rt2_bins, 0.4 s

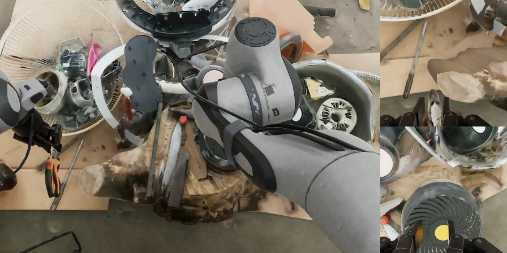R 501 -95 158, -10 -3 -99, -53 -84 8, 35. L 404 383 10, -26 -29 -92, 12 -96 27, 27. Camera 196 -17 1104, 27 3 -96, 11 -99 0

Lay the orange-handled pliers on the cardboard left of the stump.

0 129 165 128 123 123 144 151 123 156 107 127 128 122 255
